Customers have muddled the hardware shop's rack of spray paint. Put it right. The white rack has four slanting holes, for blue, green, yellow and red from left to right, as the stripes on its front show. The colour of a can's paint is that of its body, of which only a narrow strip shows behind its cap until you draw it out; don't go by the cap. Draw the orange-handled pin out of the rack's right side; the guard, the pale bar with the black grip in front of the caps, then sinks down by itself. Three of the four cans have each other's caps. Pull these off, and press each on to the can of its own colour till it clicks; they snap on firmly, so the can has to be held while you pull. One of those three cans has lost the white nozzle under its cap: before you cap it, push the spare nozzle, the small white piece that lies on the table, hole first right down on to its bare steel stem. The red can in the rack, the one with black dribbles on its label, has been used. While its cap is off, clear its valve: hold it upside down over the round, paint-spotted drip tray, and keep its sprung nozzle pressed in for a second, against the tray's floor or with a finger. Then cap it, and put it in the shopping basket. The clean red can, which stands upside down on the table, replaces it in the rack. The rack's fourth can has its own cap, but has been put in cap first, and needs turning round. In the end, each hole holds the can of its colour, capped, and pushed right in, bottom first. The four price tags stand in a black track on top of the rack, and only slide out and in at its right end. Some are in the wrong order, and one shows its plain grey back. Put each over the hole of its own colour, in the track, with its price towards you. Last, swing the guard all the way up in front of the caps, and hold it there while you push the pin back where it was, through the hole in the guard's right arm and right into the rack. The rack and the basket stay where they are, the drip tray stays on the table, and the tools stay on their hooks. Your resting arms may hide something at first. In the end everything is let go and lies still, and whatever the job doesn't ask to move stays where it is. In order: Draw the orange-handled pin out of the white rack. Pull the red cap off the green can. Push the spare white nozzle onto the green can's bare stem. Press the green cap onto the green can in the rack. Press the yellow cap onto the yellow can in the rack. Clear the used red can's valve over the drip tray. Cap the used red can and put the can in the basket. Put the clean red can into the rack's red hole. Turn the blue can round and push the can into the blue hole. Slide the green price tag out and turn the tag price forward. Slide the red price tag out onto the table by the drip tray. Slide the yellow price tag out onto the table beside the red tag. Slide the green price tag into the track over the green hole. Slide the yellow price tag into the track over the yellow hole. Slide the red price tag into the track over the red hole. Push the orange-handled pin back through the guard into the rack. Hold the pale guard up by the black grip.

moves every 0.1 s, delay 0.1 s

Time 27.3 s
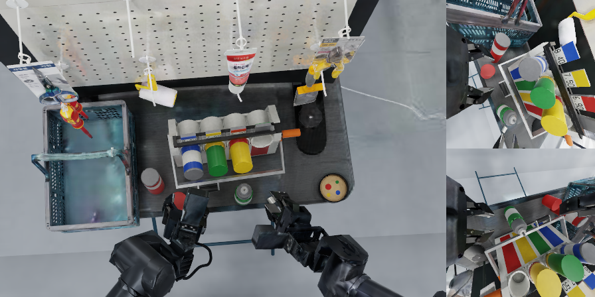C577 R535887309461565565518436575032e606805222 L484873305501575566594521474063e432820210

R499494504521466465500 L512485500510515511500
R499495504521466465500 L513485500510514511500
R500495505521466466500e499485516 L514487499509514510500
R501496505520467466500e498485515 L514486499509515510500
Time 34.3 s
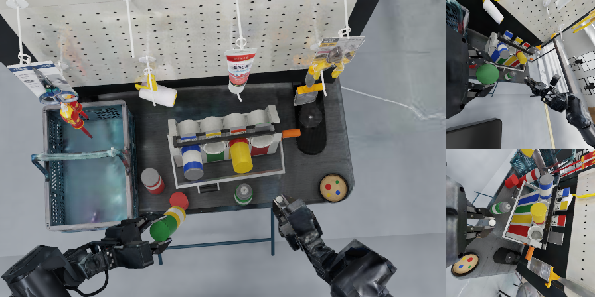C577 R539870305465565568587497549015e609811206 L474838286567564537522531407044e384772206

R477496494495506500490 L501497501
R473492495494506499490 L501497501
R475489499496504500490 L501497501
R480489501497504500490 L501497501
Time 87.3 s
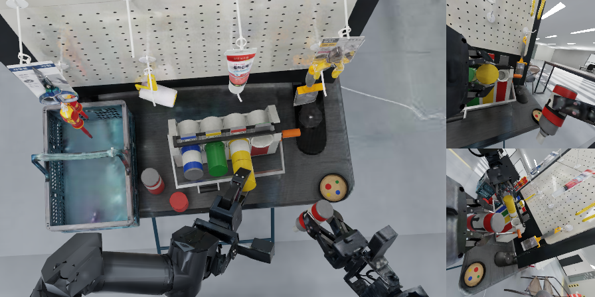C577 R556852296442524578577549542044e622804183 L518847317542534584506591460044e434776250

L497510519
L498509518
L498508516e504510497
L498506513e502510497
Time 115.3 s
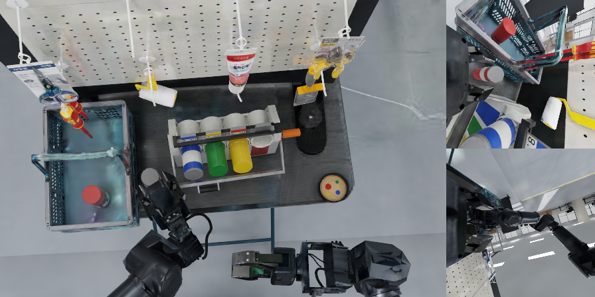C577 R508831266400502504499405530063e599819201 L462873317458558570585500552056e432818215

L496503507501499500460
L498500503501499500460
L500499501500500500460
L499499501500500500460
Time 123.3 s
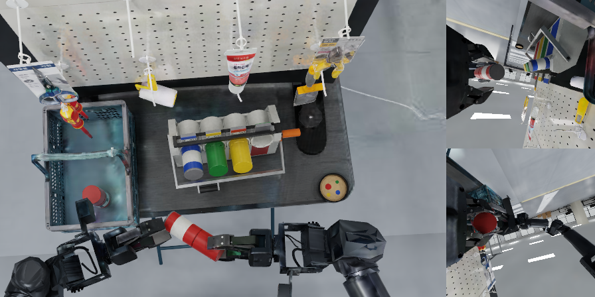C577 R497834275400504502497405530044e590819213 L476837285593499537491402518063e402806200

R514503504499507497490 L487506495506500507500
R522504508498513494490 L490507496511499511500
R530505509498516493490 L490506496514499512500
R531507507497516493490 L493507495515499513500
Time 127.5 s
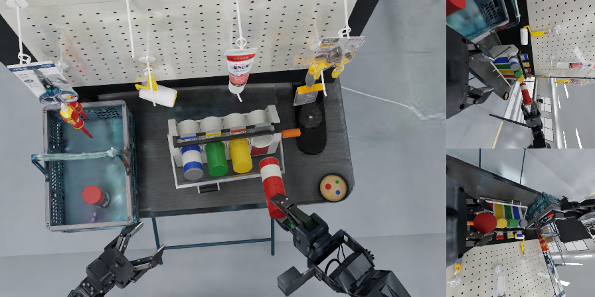C577 R533839301436536568493409542044e595823184 L467850284569524568570499429063e396803174

R495509524
R496506522
R498504514
R498503510
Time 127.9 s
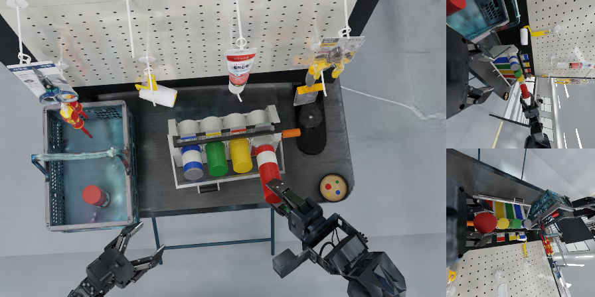C577 R531843309436537568493410543044e593824192 L467850284569524568570499429063e396803174

R498504510
R498503507
R498502506
R498503506
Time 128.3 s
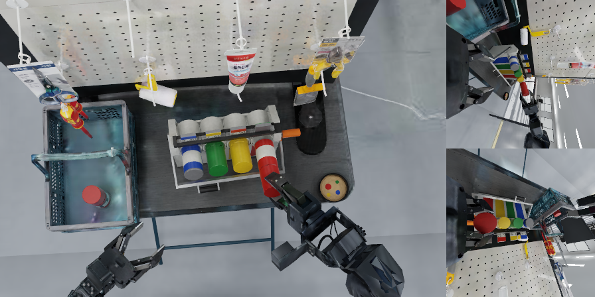C577 R530844312436537568493410543044e592824195 L467850284569524568570499429063e396803174

R498504507
R498503507
R498503507e504497508
R499503507e504497508
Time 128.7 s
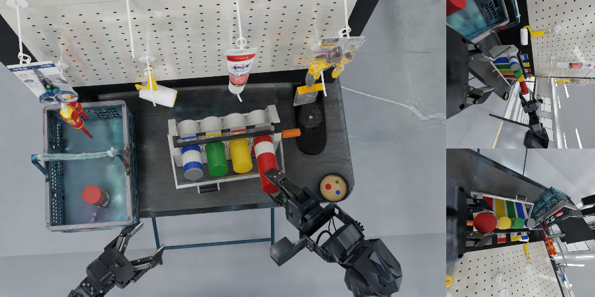C577 R530845315436537568493410543044e591823197 L467850284569524568570499429063e396804174

R501502504
hold
hold
hold
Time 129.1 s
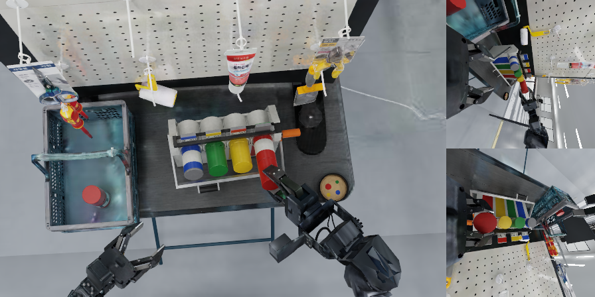C577 R530846316436537568493410543044e592823200 L467850284569524568570499429063e396804174

hold
R499505508 L498497499506503503500
R497508516 L495495498513506506500
R497508521 L493495498515507507500
R496508522 L492496498514507507500
R497508521 L492495499514507507500
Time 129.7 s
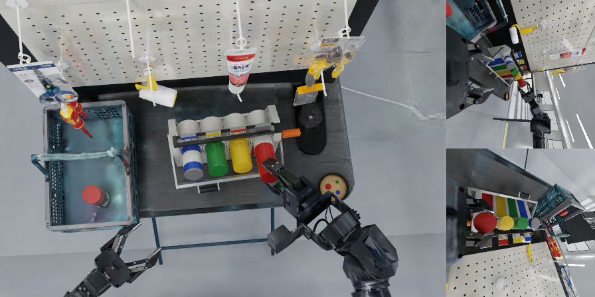C577 R529849322436537568493410543044e591822205 L465847283573517566563519425063e396804175

R497507518 L492495500515507507500
R498505514 L492494500515507507500
R498504511 L492494500515507507500
R498502506500500500520e503495509 L491494501515507507500
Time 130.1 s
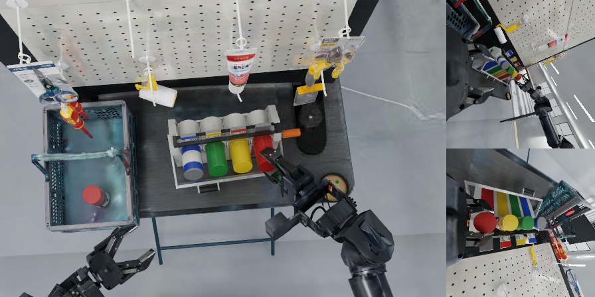C577 R528852328436537568493410543044e588820212 L463845282578512561553539424063e397805177

R498500503500500500520e505496505 L491494501515507507500
R501500501500499499517 L491493502515507507500
R502501500500500500506 L491492502515506507500
R501503499 L491492502516506506500
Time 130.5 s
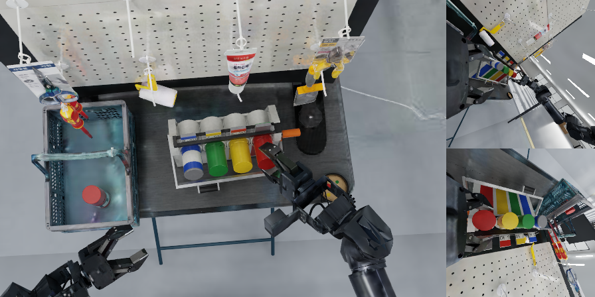C577 R527851330436536567494410542062e589819214 L461843280584508554539560430063e398806181

R501504499 L491492502516507506500
R502501493 L491493503515506507500
R502498488 L491491504516506507500
R503494477 L491491503515506506500
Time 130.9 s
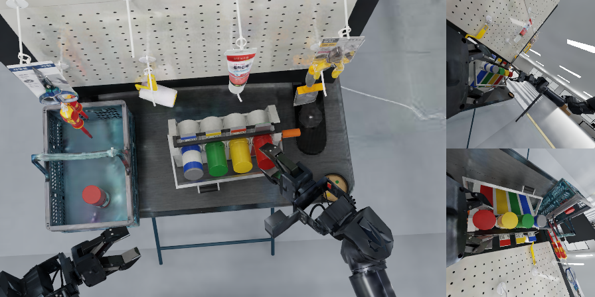C577 R528850329436536568494409542063e590819212 L458841279589506544523580444063e400808188

R504491468 L491491504515506506500
R503496474 L493493504510503504500
R494498476495502503500 L493491504510503503500
R485494474492504507500 L494493500513506505500
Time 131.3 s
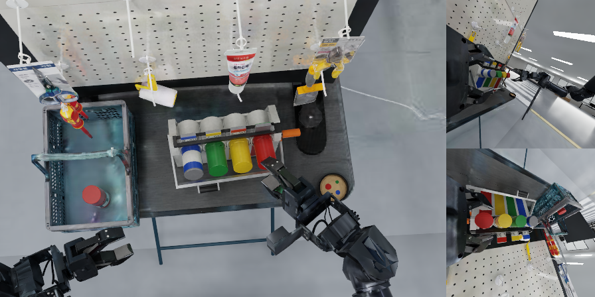C577 R528846320436536568495410543063e593822203 L455839279592506538512590458063e402808194

R485495478495503506500 L494492504509503503500
R482499480493504506500 L493490506510503503500e497493511
R477497480490505508500e487507482 L494493500513506505500e496492512
R478496483494503507500e493504488 L493491503510504504500
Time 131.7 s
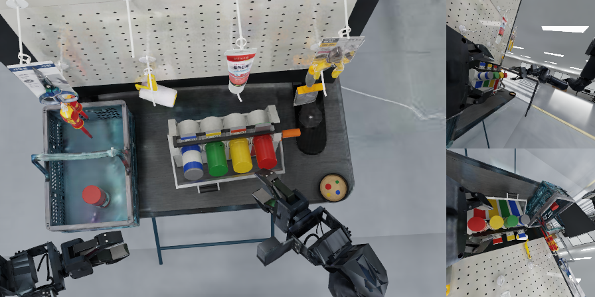C577 R524844313437537568503414550063e589824196 L454838278594506532504595469063e403808198

R486500488496501504500 L494490503511504504500
R491501491496502504500 L494492500514506506500
R493500494483510518500 L495490503510503503500
R496502496469517533500e470508487 L498493502504501501500
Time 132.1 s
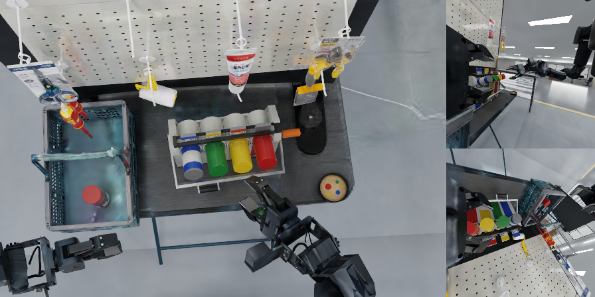C577 R517842308437536568513418556063e586826192 L451836278596509526495599486063e402806202

R497501497465520538500e466507489 Le489489498
R497500497465519537500 Le486487498
R496498498466520538500 L499503497
R496497499466521539500e479501505 L500502499
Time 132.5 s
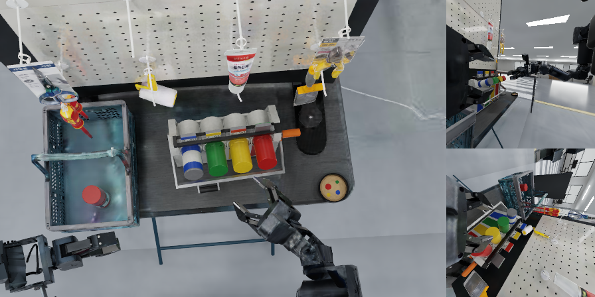C577 R517843307436538567565480573063e572829188 L451834279596509525494599489063e398802201

R498497500466520538500e498499512 L500499501
R502497501466519536500 Le490489499
R503498502465520537500 Le488486499
R502499501462521540500 L499503497
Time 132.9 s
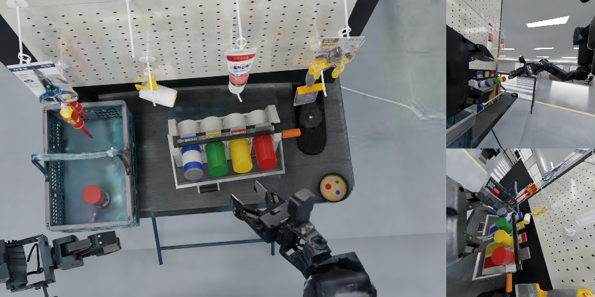C577 R515842307436536568575548545063e567829191 L451834279596508526495599489063e397800201

R494503499470519532500 L500501498
R486504499478517524500
R480508497485514516500e501501489 Le493491501
R477509495489511511500e500501489 Le492489501
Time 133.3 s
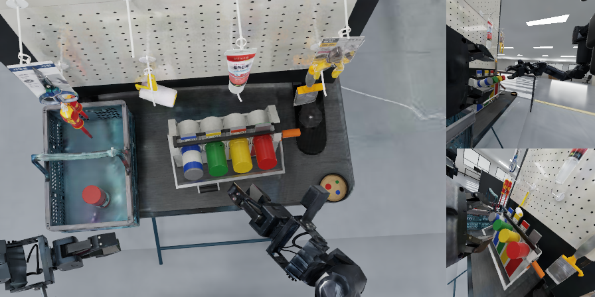C577 R514841309439535571558581510063e567829192 L451834278596509525494599489063e395799201

R478509495491510510500
R478507496492510510500
R476506495492510510500e497500495
R476505496492510510500e499500499
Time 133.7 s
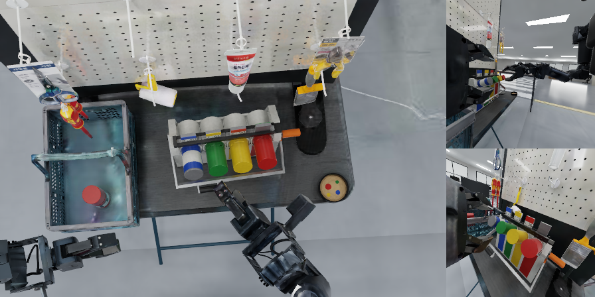C577 R504843309447535578542590488063e565829188 L451834278596509525494599489063e393796201

R478507496492510509500 Le495492501
R478505498492510509500 Le495491502
R484502498495505506500e503500508 L500502499
R486502501496504505500e501499509
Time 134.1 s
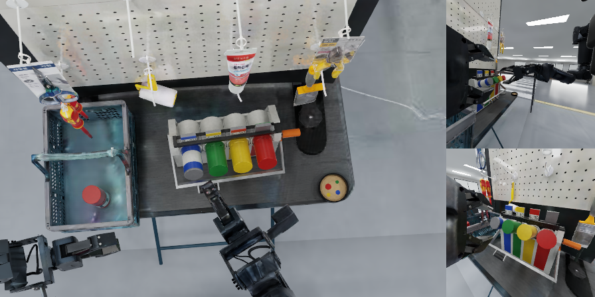C577 R496844308454537581526592472063e563829188 L451834278596509525494599489063e392794202

R491504505496507505500
R486503503496506506500
R490501501498503504500e503499511
R493501502498502503500e505499511 Le497494501
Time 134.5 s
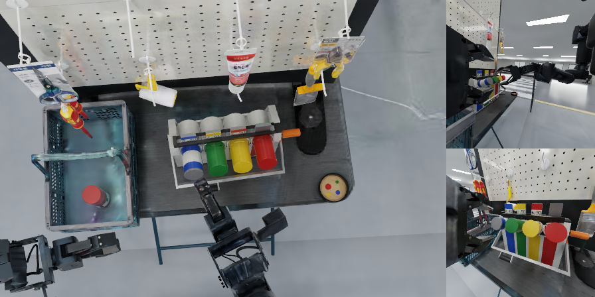C577 R493845309458539582516592465063e562828192 L451834278596509525494599489063e392794202

R495503503498503502500 Le496493501
R493503504498504503500
R491503503497504504500e497498510
R492502503497504504500e500498513
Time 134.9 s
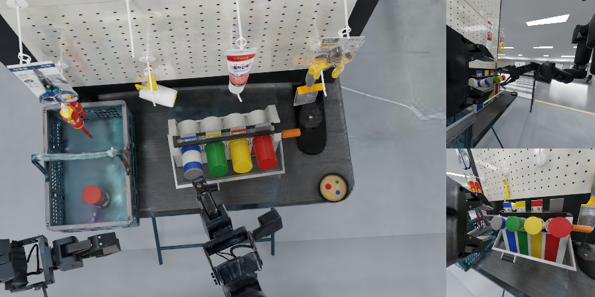C577 R491846310461540583511592461063e561828195 L451834278596509525494599489063e391792202

R494500503
R497500502
hold
hold
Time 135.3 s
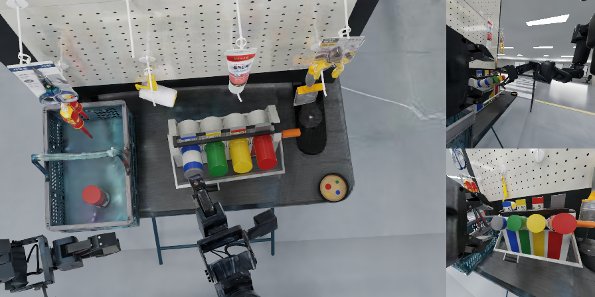C577 R489847312463541583507591459063e561827198 L451834278596509525494599489063e391792202

hold
R499502502
R498503505
R498505513
R498507520500501500500e504494526
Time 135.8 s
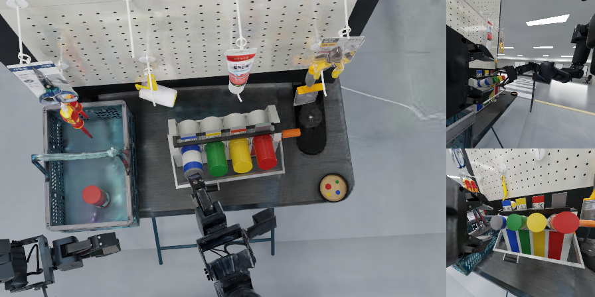C577 R488848313462541583507591458063e561827200 L451834278596509525494599489063e391792202

R499507524e504492531
R499505525
R500505521
R498504516
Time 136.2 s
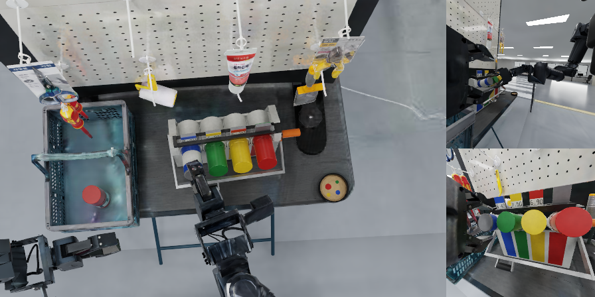C577 R488852321463541583506591458063e561825209 L451834278596509525494599489063e391792202

R499501509500501500460e503495514
R500499503500501500460e506496510 Le497495501
R500498501501499499460 Le497495501
R501499501501500500460
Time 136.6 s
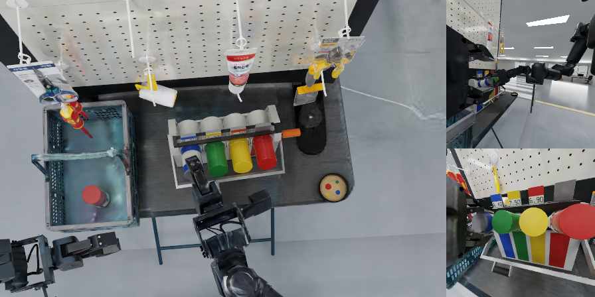C577 R487853324464542583506590457045e561823213 L451834279596508525494599489063e391791202

R501499501501500500460
R501499501501500500460
R502495495
R503493488
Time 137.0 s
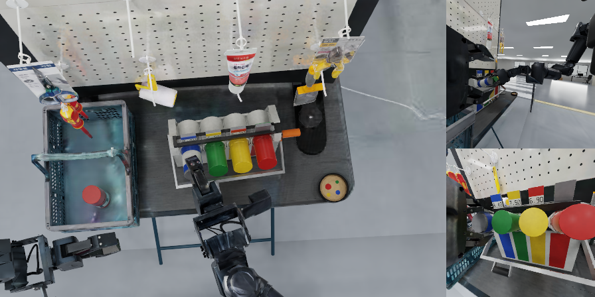C577 R487852324463541583506590458045e562823213 L451834278596509525494599489063e391791203

R503488477
R504486469e522504490
R504487471e523502494
R504486472
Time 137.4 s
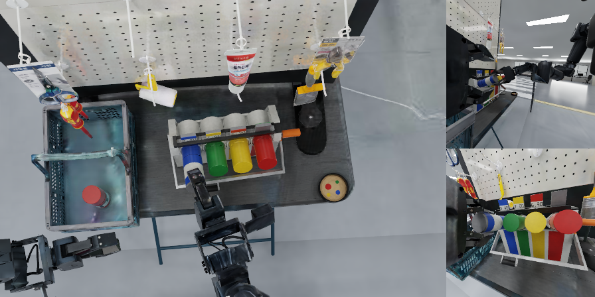C577 R488848314464541584505590458044e567825209 L451834278596509525494599489063e391791203

R505484469
R504485467
R505486467
R506485467501497501490e522500490
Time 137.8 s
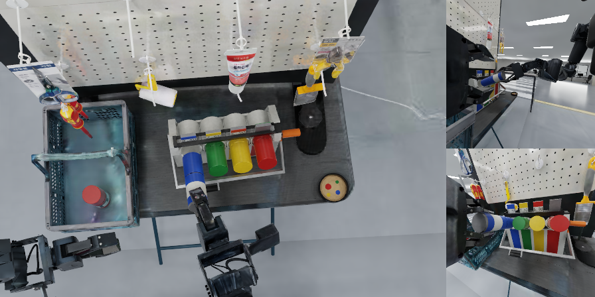C577 R490842302464541584506591458044e573826204 L451834278596509525494599489063e391791203

R504489473501497501490e521498495
R507493482502492501490
R508493486504487503490
R515496490505485504490
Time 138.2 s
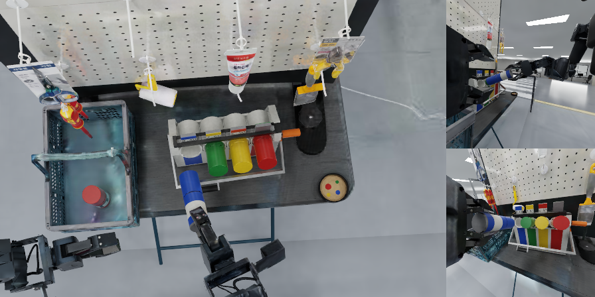C577 R491839293457540581507591459044e581826201 L451834278596509525494599489063e391791203

R516499493505483504490
R517499494506482503490 Le498495501
R517498496506483503490 Le497495501
R517498496506483503490
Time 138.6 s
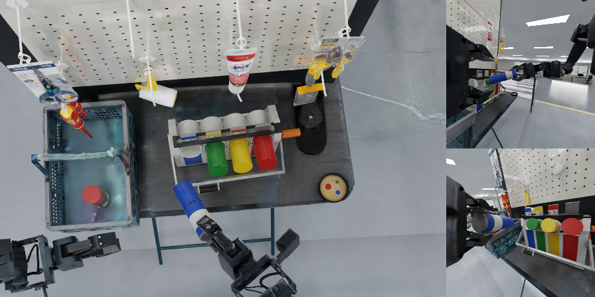C577 R494838287432529567509594468044e601818201 L451834279596509525494599489063e390790203

R517500497506483503490
R517500498505483503490 L504500500500501499500
R516499499505483503490 L507500500500502499500
R515498499506483503490 L517502499501505499500
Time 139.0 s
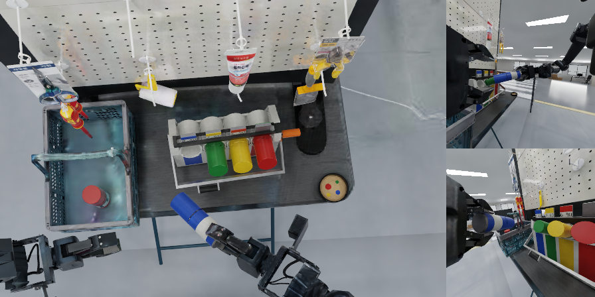C577 R499838283414520547510597477044e612809206 L452834278597508524494599489063e391790204

R514498499506483503490 L524502499503508498500
R513498498505483504490 L530502499503509497500
R513498499505483504490e494493522 L531502500503509497500
R512498499506483504490 L530502499503509497500
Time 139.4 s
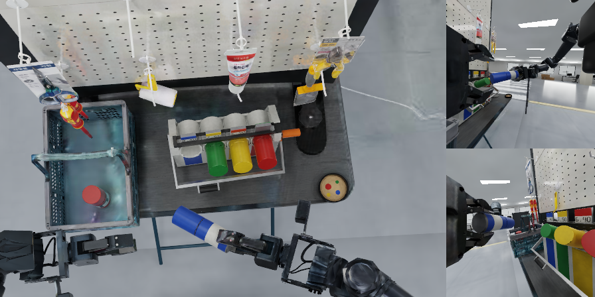C577 R504838280404512524509599486044e614804214 L461835278599505514496600493063e395793209

R508496500505486504490 L527501500502508498500
R505496502503490503490 L520501500502506499500
R504496500503491503490 L516500500502505499500
R503497498503491503490 L514501500501504499500
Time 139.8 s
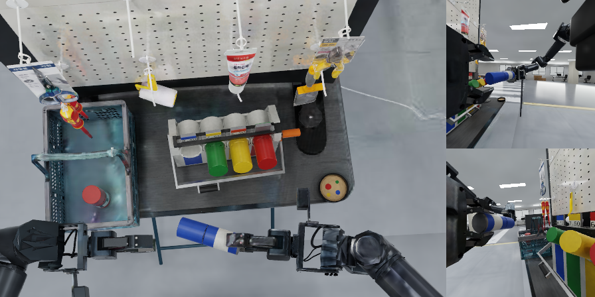C577 R507838278400507507506599492044e610802221 L470836277600502505498600497063e400796214

R503496499502492502490 L513501500501504499500
R502496500502493502490 L511501500501503499500e504497509
R501496500502495502490 L509501500501503499500e503496508
R502497499502493502490 L506502499
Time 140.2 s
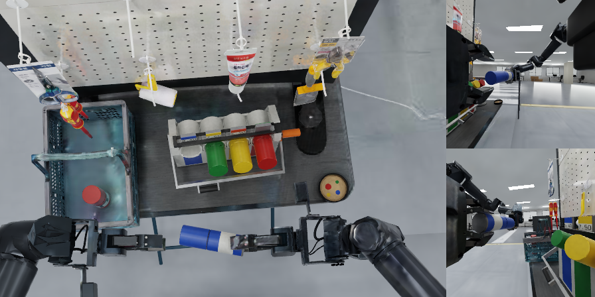C577 R509837277400504494504600496044e607800227 L475836277600500499500600499063e403796218

R504498496503490503490 L506501500500502500500
R504497498503489503490 L506501500
R502495499502492503490 L505501500
R499496502501497501490 L503501499
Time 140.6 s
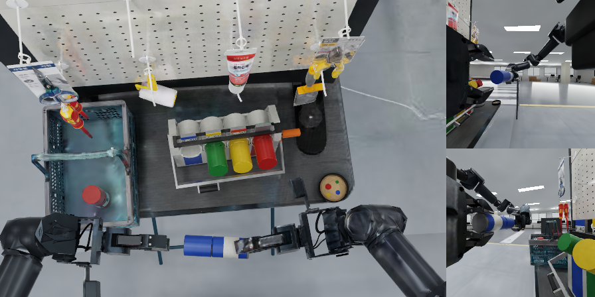C577 R511838275402501481501600499044e603799232 L477836277600500497500600499063e404796220

R499497501
hold
hold
hold
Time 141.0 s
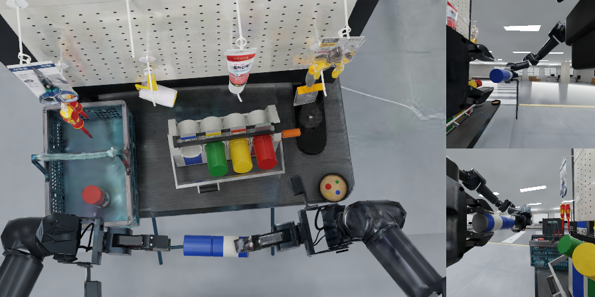C577 R511837275402501480501600500044e602798234 L478837277600500497500600499063e404796220

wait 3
L503500500
L507500500
L515501498500500499500
L522501497500500498500
L525502496
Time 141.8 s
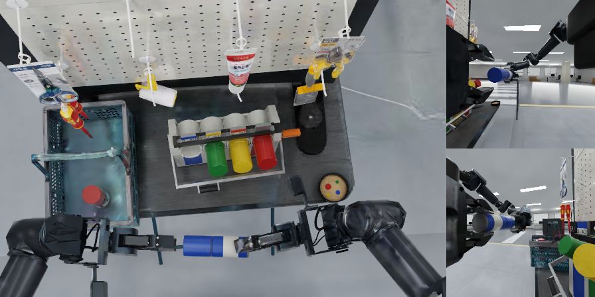C577 R511837275402500480500600500044e602798234 L482837277600500497500600499063e405797219

L525502497500499498500
L520500498
L516501497
L508500499500500500460
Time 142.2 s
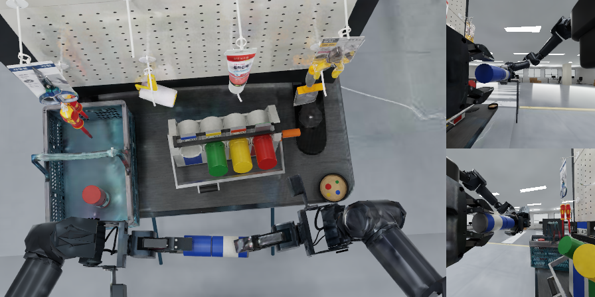C577 R511837275402500480500600500044e602798234 L491837276600498498502600499063e408801219

L503500499500500500460
L499500500500500500460
L499500500500500500460
L499500500500500500460
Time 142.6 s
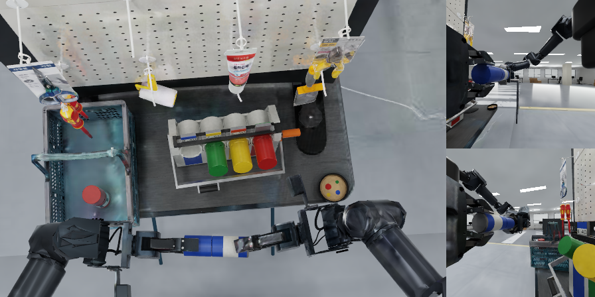C577 R511837275402500480500600500044e602798234 L493837276600498498502600499044e408801219

L499500500500500500460
R500501500500500500521
R500501500500500500521
R500501500500500500518
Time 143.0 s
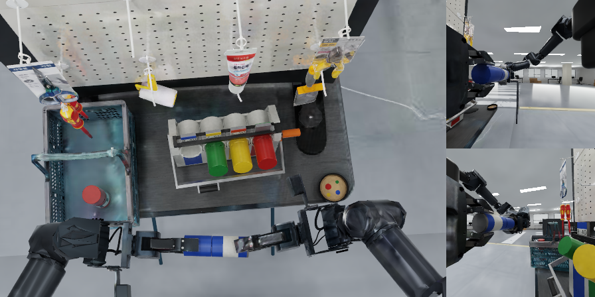C577 R511836275402500480500600500052e602798234 L493837276600498498502600499044e408801219

R500502500500500500505
R500503500
R500504500
R501504500
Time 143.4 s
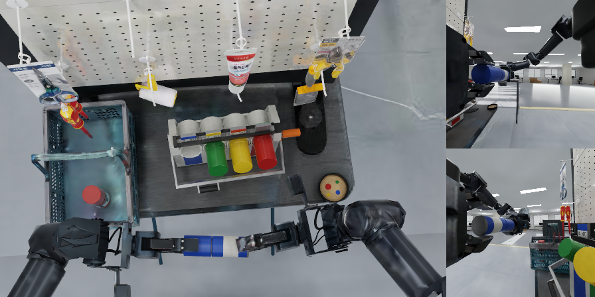C577 R511836275402498479498600500063e601798234 L492837276600498498502600499044e408801219

R507504501
R513504502
R526505505501500497500 L501500503498493502490
R535506506501501497500 L502500505497486503490
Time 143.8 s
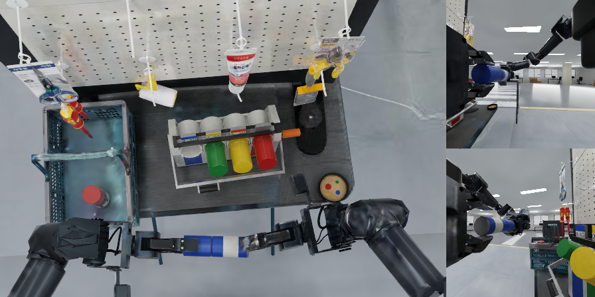C577 R514835276402498479498600500063e603797234 L493837276600499500501600499044e408802217

R526505506 L500500500498490501490
R522508503504503495500 L501501498497490502490
R522508501509504493500 L503499504496485503490
R524509500512506491500 L502500502496483503490
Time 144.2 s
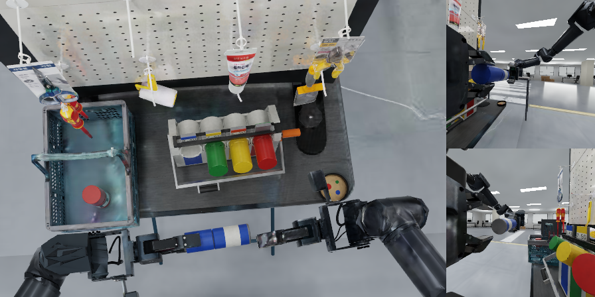C577 R523836278402503482502600506063e608794232 L493837279598503519498600495044e403803208

R521510498513507491500 L503501500495483503490
R519510496513507491500 L502499500495483503490
R519510495513507490500 L502499500496483503490
R519509495514508490500 L502500500496484502490
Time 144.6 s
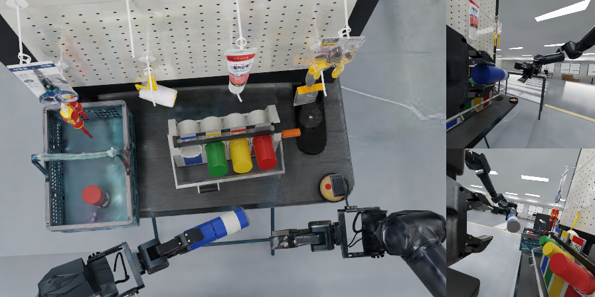C577 R530838279402517494515596525063e619791223 L493837282590510543495599488044e398804195

R520510495514508490500 L502500500495484502490
R520512494513507490500 L502499502495483503490
R519511495513507490500 L503498502496483503490
R518511495513507490500 L504498501496483502490
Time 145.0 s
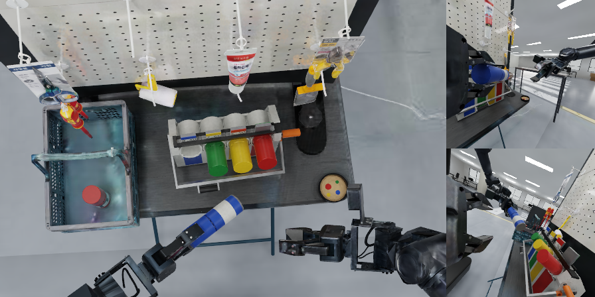C577 R537840280405529510530585543063e628786212 L493837284575518564493598480044e399807186

R517512495513507490500 L503498502496483502490
R515514497513507490500 L504497502496483502490
R513516498513507490500 L504497503496483502490
R510517500513507491500e505500483 L505498502496483501490
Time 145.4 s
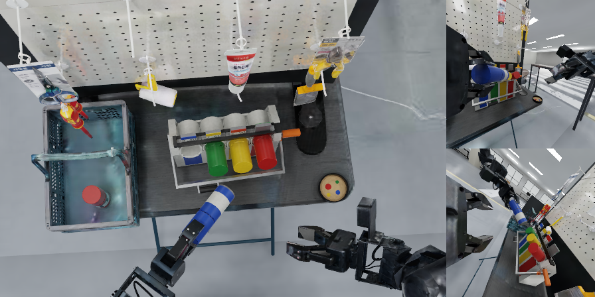C577 R542842281411537528546569556063e633782204 L492837286555526580494596473044e406813179

R508518500513507491500e502504485 L505498503496483501490
R507519500512508491500 L505498503496483502490
R507520499512507491500 L505497503496483502490
R507519501513507491500 L505498504496483502490
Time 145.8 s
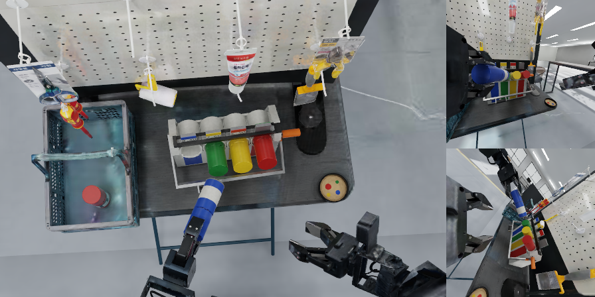C577 R545847284420540546560549563063e634783199 L492837288531533589497594467044e421822177

R506519501512507491500 L505498505496483502490
R505518500512507492500 L504498505496483502490
R506517501513507492500 L505497505497483502490
R506518501511506492500 L504498505497485502490
